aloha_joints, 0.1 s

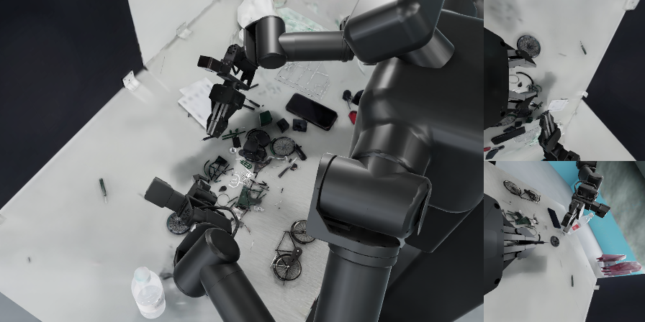R joints -25 -29 34 -88 -21 35 62, 420 -44 128, -5 87 -48, 91 -16 -38, 10. L joints 10 46 -14 -121 84 36 20, 382 145 130, 57 -53 -63, -16 -82 54, 55. Camera 28 559 1071, 25 -49 -84, -89 -46 0
[0.170, 0.809, -0.246, -2.106, 1.465, 0.622, 0.357, 0.52, -0.430, -0.512, 0.597, -1.529, -0.364, 0.603, 1.091, 0.09]

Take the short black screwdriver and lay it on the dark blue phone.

[0.236, 0.819, -0.206, -2.104, 1.477, 0.572, 0.197, 0.47, -0.335, -0.497, 0.511, -1.586, -0.472, 0.644, 1.048, 0.03]
